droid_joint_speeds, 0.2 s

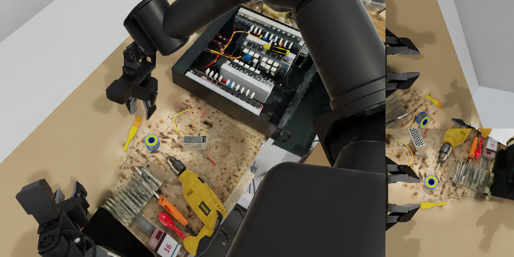R joints 70 -143 -36 -83 -53 1 46, 488 -200 136, -7 35 -94, 98 19 0, 44. L joints -15 22 -17 -128 35 77 8, 481 89 173, 67 -39 -63, -51 -86 -1, 37. Camera 152 30 819, 23 -36 -91, -84 -55 0

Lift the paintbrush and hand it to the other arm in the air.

[-0.33, 0.68, 0.00, -0.43, -0.10, -0.20, 0.17, 0.58, -0.69, 0.01, -0.83, 0.64, -0.10, -0.24, -0.47, 0.67]
